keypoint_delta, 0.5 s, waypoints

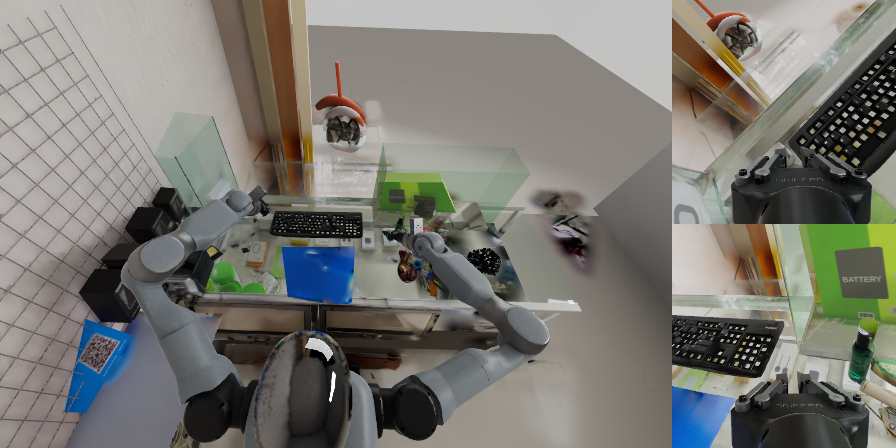R 246 946 715, -33 65 69, 94 19 28, 13. L -282 904 815, 15 74 65, 70 39 -60, 19. Camera 1054, 2 78 62, 100 -3 0

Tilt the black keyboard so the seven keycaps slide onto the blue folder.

R451542603507505498488504491 L455581505497486516547488500
